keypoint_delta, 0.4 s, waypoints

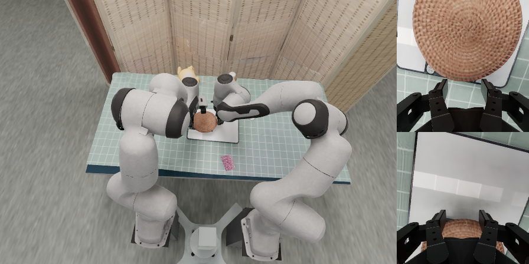R 134 1082 696, 1 100 0, 13 0 -99, 50. L -28 1081 678, -1 100 0, 13 0 -99, 50. Camera 1139, 2 87 49, 100 -2 0

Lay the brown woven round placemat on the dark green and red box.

R478516513501499496499499505 L486513511500500504501500495
